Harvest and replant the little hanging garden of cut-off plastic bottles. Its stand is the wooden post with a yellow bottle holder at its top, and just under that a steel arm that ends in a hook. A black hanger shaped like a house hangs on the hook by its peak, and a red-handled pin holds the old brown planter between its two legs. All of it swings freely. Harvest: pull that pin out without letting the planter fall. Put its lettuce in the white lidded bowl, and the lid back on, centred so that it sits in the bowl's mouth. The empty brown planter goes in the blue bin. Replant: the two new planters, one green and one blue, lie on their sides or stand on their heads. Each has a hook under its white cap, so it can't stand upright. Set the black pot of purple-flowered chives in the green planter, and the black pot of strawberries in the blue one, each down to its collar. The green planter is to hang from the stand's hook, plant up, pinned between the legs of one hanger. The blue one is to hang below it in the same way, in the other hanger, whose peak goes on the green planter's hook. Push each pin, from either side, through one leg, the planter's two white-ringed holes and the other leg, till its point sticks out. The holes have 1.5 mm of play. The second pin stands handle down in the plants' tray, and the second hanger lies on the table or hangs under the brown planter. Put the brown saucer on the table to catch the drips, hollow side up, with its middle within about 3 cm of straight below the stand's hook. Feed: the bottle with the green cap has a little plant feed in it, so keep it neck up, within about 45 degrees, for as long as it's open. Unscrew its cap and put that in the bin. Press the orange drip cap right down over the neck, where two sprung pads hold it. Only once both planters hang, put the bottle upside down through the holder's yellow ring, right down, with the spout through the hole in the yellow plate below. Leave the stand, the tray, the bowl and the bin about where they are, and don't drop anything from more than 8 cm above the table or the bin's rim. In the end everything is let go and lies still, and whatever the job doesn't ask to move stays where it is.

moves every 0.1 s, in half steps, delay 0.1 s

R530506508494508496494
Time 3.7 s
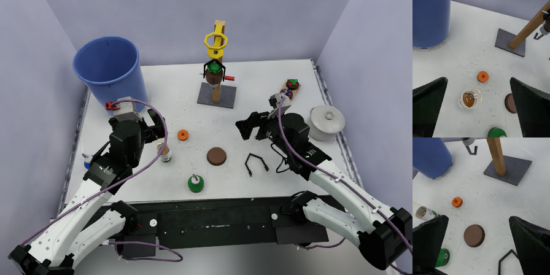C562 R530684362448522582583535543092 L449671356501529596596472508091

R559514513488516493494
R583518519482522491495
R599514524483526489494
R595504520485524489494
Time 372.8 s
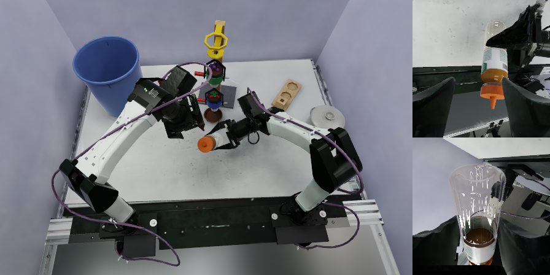C562 R497694346418556489539542418051 L482673346523592533592469523067

R553486479533506478490 L400496490525500523500
R551480483533506478490 L402506492521500525500
R551472485535506480490 L404508494521500525500
R551470491535508478490 L402506496523502525500
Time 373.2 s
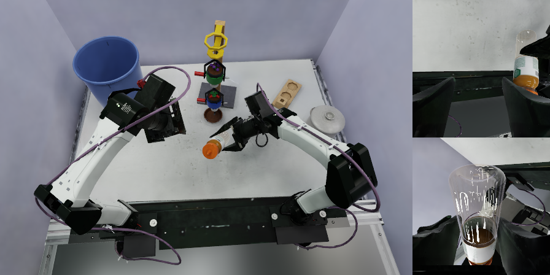C562 R502689343421561500542553426051 L468670342516588545595473519067

R548464497537508480490 L404504496523502525500
R544452503539508480490 L404502494523502525500
R542442508541506482490 L406502497523502525500
R541442510541506482490 L408504497521502525500
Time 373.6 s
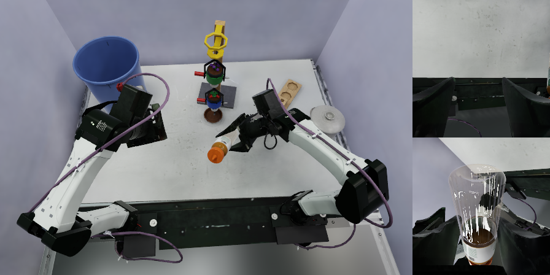C562 R508682341426566512545563437051 L452668339508581557597480515067

R541442510541506482490 L408504499520504527500
R543442511541506482490 L410502499520504527500
R541442512541508482490 L414504501518506527500
R539436516541508482490 L414504501519506525500
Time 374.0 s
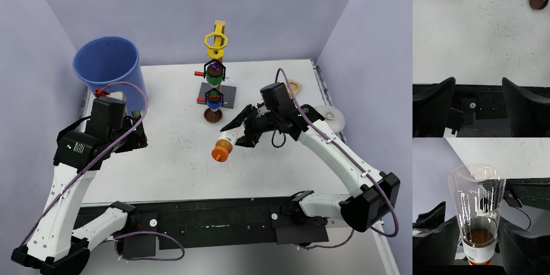C562 R511672342428566524548571449051 L437666335498574567598489515067

R539436520543508482490 L416502503519510523500
R537436520541508482490 L422502503517512521500
R537428524545508481490 L455504511511516515500
R539420526547508481490 L489506519506520508500
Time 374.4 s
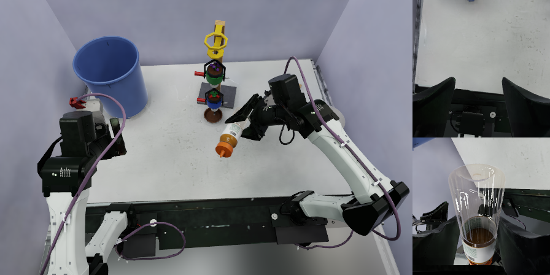C562 R514662344432564536552577462051 L421664332486565575598499520067

R533430524543508482490 L512512527500520504500
R530432528543508482490 L513512525498516500500
R528436532541508480490 L509512521498510498500
R526442532537508482490 L509512521498508498500
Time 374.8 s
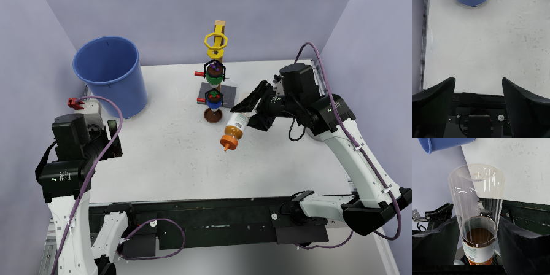C562 R517652347435559548554580475051 L422664333489564576599501513067

R522434537541508482490 L507512518496504498500
R522434539543508480490 L503508514
R520440539539508482490 L502504508
R519432545543508482490
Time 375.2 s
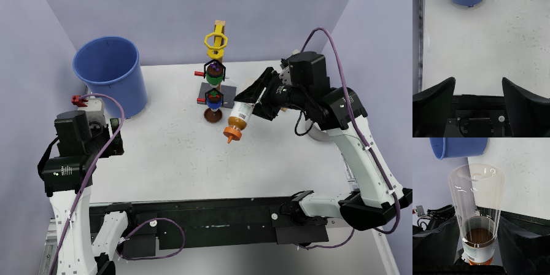C562 R519641350438552558558581490051 L422666335491565575599501511067

R519428547545510483490
R518436543541510482490 L500498496
R515430549543510482490 L500498496
R515426551545510483490 L498498496
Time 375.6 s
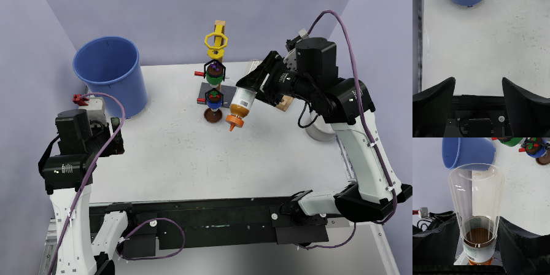C562 R520631355440544567563578504051 L423666335492565575599501510067

R515434549541510484490 L498498496
R513430551545510485490 L498498496
R511424555547510485490
R509428551543510488490
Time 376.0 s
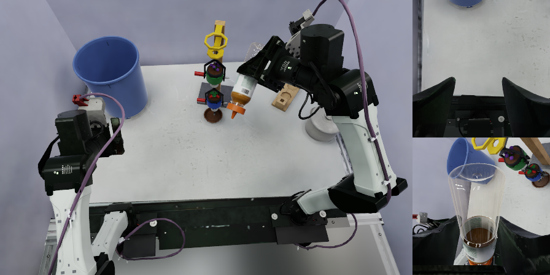C562 R520623361443536573567572517051 L423666335492565576599501510067

R505422556549512489490
R503418560553512487490
R503424552547512491490
R501410560553512491490
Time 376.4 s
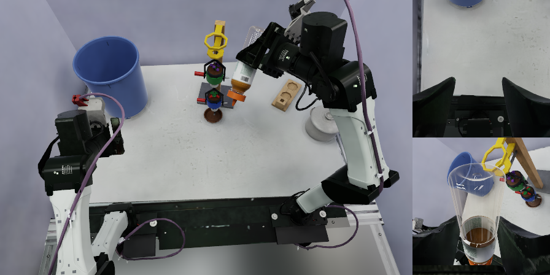C562 R519614368444525579572562531051 L423666335492565576599500510067

R500408564557512491490
R501420552548512495490
R497418558552512493490
R495414560556512493490
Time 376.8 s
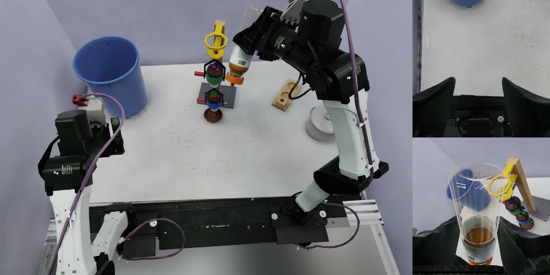C562 R517608375445514582575552541051 L423666335492565576599500510067

R486404571567510492490
R482404575571510492490
R478408575573512492490
R474414575573512492490
